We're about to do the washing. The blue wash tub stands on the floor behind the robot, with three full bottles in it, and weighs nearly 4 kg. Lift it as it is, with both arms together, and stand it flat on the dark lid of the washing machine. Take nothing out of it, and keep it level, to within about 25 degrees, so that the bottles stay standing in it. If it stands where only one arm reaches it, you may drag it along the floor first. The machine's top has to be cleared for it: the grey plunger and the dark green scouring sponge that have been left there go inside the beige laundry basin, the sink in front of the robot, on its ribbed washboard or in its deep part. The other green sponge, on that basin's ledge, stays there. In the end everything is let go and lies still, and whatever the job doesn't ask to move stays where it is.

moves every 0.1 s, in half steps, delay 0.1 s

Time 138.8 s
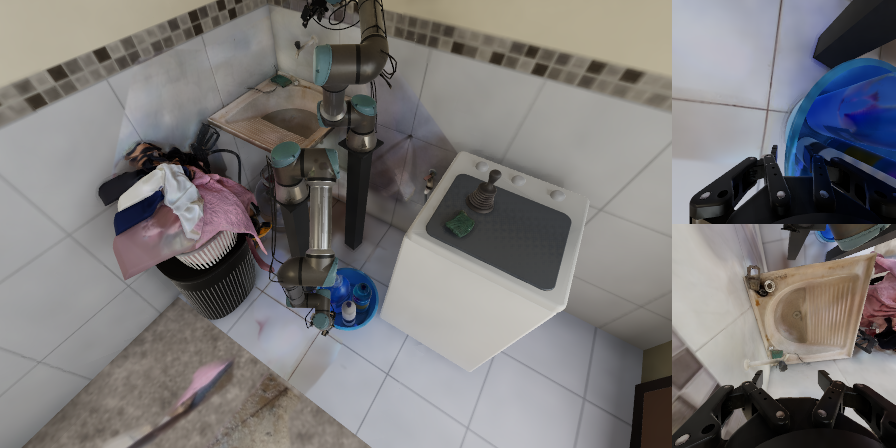C552 R474642644464587534433501426087 L495943410515594529541467585046

L504522509
L504520509
L504520507
L504518507
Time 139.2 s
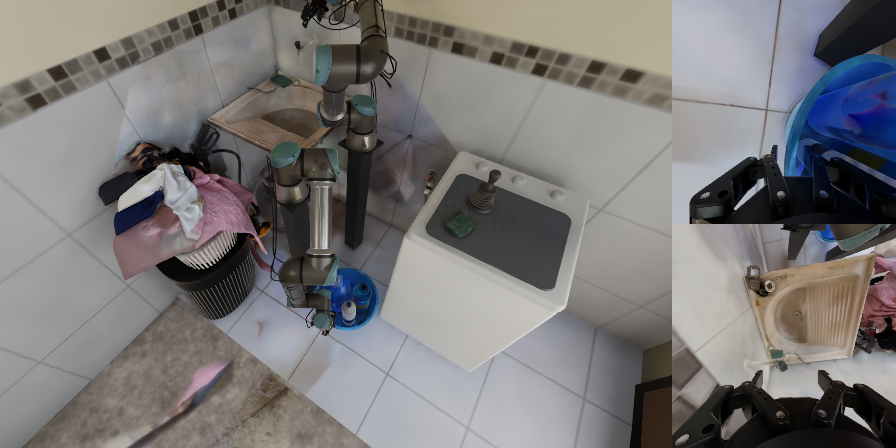C552 R474642644464587534433501426087 L495945411515594529541467585046

L504516507
L504514507
L503512505
L503510505
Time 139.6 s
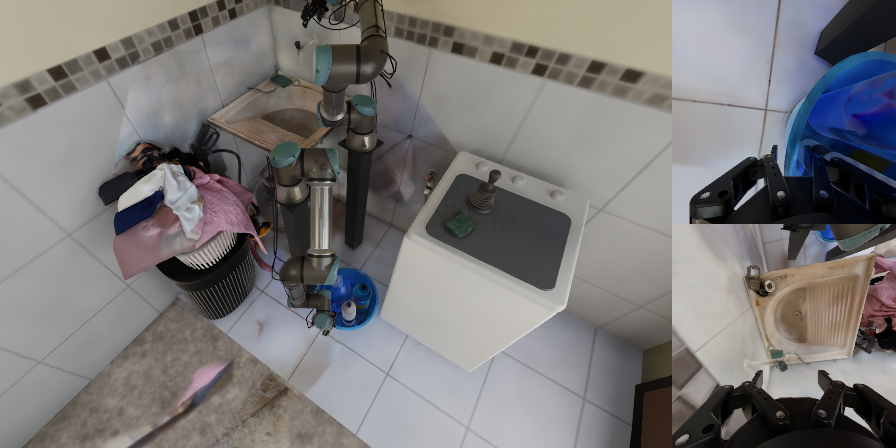C552 R474642644464587534433501426087 L496947412515594529541467585046

L503510505
L502510503
L502508503
L502508503
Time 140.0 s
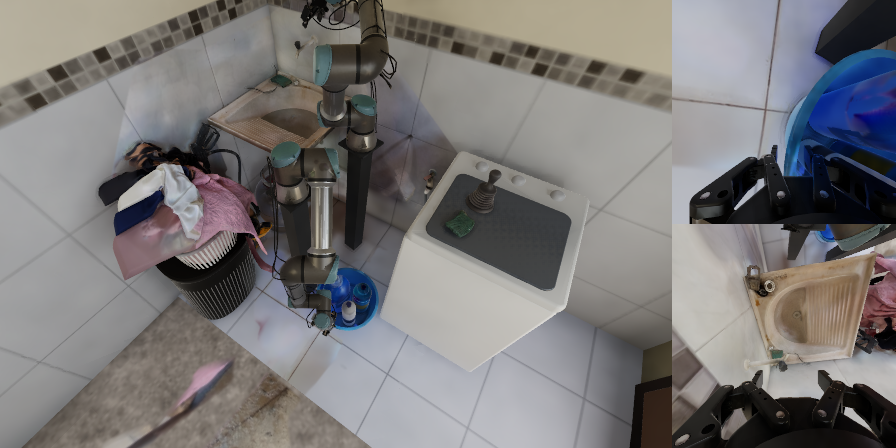C552 R474642644464587534433501426087 L496949413515594529541467585046

L502508503
L502508503
L501508504
L501508504
